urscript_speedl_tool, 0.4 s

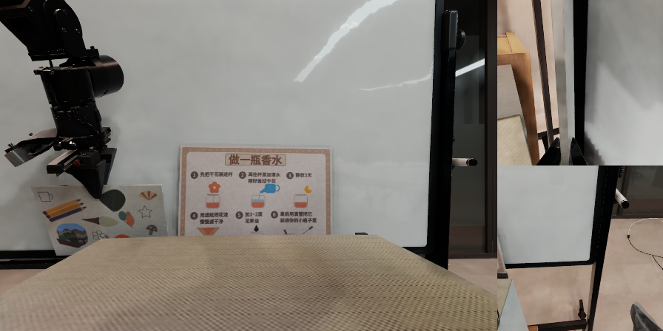R 315 -5 269, 5 17 98, 100 -3 -5, 82. L -251 42 442, -2 91 41, -5 -41 91, 4. Camera 115, 0 1 100, 100 1 0

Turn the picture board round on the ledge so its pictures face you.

speedl(in_tool([0.000, 0.000, 0.000, 0.00, 0.00, 0.00]), a=5) # right
rq_move(0) # right
speedl(in_tool([0.001, -0.001, 0.001, 0.00, 0.00, 0.00]), a=5) # left
rq_move(255) # left
